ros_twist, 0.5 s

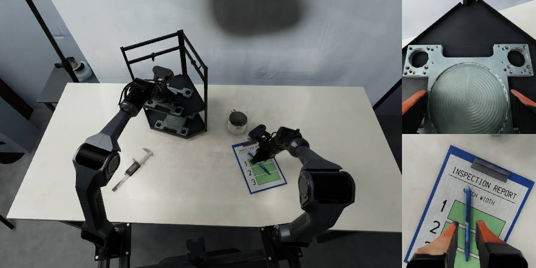R 314 -255 69, 19 18 -96, 62 -79 -2, 23. L 520 117 189, 55 -20 -81, -35 -94 -1, 94. Camera -102 -38 920, 52 2 -86, 2 -100 -2

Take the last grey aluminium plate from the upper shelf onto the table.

right_twist: {linear: {x: 0.000, y: 0.000, z: 0.000}, angular: {x: 0.00, y: 0.00, z: 0.00}}
right_gripper: {position: 0.024}
left_twist: {linear: {x: 0.001, y: 0.000, z: 0.017}, angular: {x: 0.00, y: 0.00, z: 0.00}}
left_gripper: {position: 0.082}
